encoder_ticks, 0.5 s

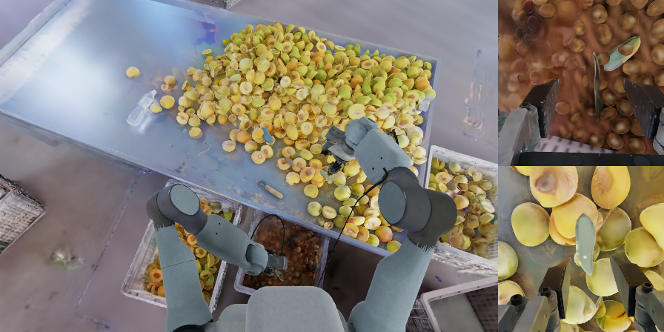R joints -111 -78 35 72 103 -28 -51, 584 -249 489, 5 7 -100, 81 -58 0, 37. L joints 142 75 -68 -123 -84 27 -20, 260 -20 258, 10 -29 -95, -99 11 -13, 55. Camera 73 59 1528, 46 2 -89, 0 -100 -2
789,1159,2447,2870,3220,1730,1462,37,3663,2905,1272,647,1096,2358,1823,55

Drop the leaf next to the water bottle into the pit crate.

735,1159,2460,2874,3249,1734,1525,37,3509,2829,1323,531,1089,2345,1855,55
